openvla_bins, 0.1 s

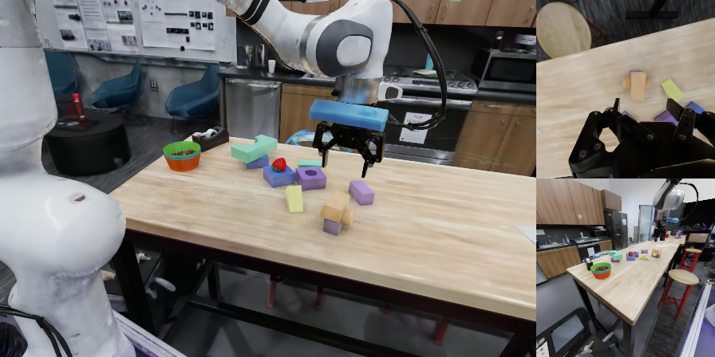R 171 -15 696, -2 87 49, -87 -26 41, 89. Camera 478, 2 -87 -49

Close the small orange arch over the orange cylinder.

128 128 128 128 128 128 254
